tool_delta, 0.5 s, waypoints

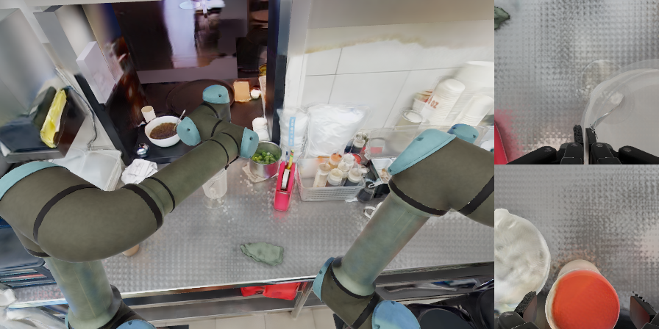R 666 865 611, 0 100 0, -97 0 -23, 88. L -101 736 656, 0 100 0, -89 0 45, 5. Camera 951, -2 75 66, 100 2 0

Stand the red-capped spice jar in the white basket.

R500500506500500500437 L499499508500500500521
